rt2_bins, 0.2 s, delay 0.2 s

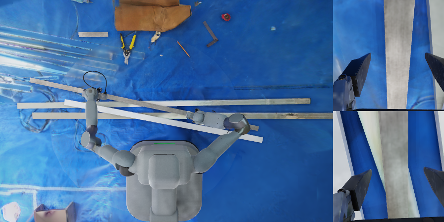R 244 -249 57, 0 1 -100, 98 -22 0, 70. L 410 509 54, 1 0 -100, -98 22 -1, 70. Camera 387 -6 2408, -5 -1 -100, -1 -100 1

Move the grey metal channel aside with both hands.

0 129 127 123 128 128 129 81 128 128 123 128 128 128 81
